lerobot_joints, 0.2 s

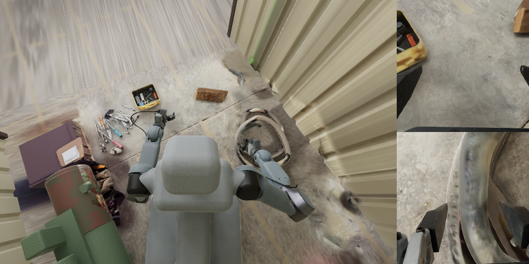R joints -92 38 18 96 55 -22 -2, 326 -345 91, 50 23 -83, 16 -97 -17, 59. L joints 71 -74 -25 -101 -13 38 1, 536 220 215, 79 -11 -60, -15 -99 -2, 101. Camera -47 -21 1514, 31 1 -95, 2 -100 0
{"right_j1.pos": -91.6, "right_j2.pos": 37.6, "right_j3.pos": 17.7, "right_j4.pos": 95.6, "right_j5.pos": 54.8, "right_j6.pos": -21.6, "right_j7.pos": -2.3, "right_grip.pos": 58, "left_j1.pos": 70.6, "left_j2.pos": -74.1, "left_j3.pos": -24.6, "left_j4.pos": -100.8, "left_j5.pos": -13.2, "left_j6.pos": 37.5, "left_j7.pos": 1.1, "left_grip.pos": 100}

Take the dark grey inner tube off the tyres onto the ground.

{"right_j1.pos": -89.8, "right_j2.pos": 38.3, "right_j3.pos": 16.4, "right_j4.pos": 94.1, "right_j5.pos": 54.2, "right_j6.pos": -21.5, "right_j7.pos": -2.4, "right_grip.pos": 58, "left_j1.pos": 70.6, "left_j2.pos": -74.1, "left_j3.pos": -24.6, "left_j4.pos": -100.8, "left_j5.pos": -13.2, "left_j6.pos": 37.5, "left_j7.pos": 1.1, "left_grip.pos": 100}
